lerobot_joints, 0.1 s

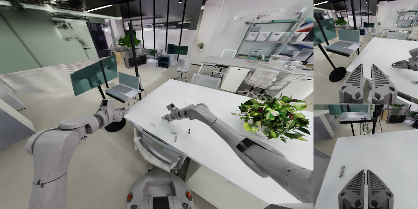R joints -25 -34 -35 -99 34 -55 11, 633 -51 47, 53 46 -71, 65 -76 0, 10. L joints 65 14 -17 -154 -15 77 -18, 530 234 246, 85 -23 -47, -25 -97 0, 34. Base. Camera 53 25 666, 78 -2 -62, -2 -100 0
{"right_j1.pos": -25.5, "right_j2.pos": -33.8, "right_j3.pos": -35.0, "right_j4.pos": -98.8, "right_j5.pos": 33.6, "right_j6.pos": -54.6, "right_j7.pos": 10.9, "right_grip.pos": 8, "left_j1.pos": 65.5, "left_j2.pos": 14.2, "left_j3.pos": -17.4, "left_j4.pos": -154.0, "left_j5.pos": -15.3, "left_j6.pos": 76.8, "left_j7.pos": -18.2, "left_grip.pos": 28, "forward.pos": 0.0, "left.pos": 0.0, "turn_left.pos": 0.0}

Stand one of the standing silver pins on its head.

{"right_j1.pos": -25.4, "right_j2.pos": -33.8, "right_j3.pos": -34.9, "right_j4.pos": -99.1, "right_j5.pos": 33.6, "right_j6.pos": -55.3, "right_j7.pos": 10.9, "right_grip.pos": 3, "left_j1.pos": 65.5, "left_j2.pos": 14.2, "left_j3.pos": -17.4, "left_j4.pos": -154.0, "left_j5.pos": -15.3, "left_j6.pos": 76.8, "left_j7.pos": -18.2, "left_grip.pos": 28, "forward.pos": 0.0, "left.pos": 0.0, "turn_left.pos": 0.0}
